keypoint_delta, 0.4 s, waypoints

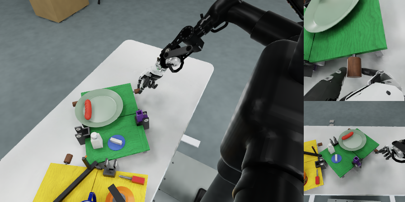R -64 687 632, -57 67 -48, -25 42 87, 22, tips -16 120 199, -18 162 214, -29 117 165, -49 121 160, -70 124 156. L -176 665 17, 23 77 59, -97 20 12, 40, tips 19 100 206, 21 170 209, 30 114 157, 51 119 153, 72 124 149. Camera 697, 0 77 64, 100 0 0

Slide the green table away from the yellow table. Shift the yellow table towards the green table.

R520502532496512523507493485i500500500 L500500500539492495461508505t500499500i500500500
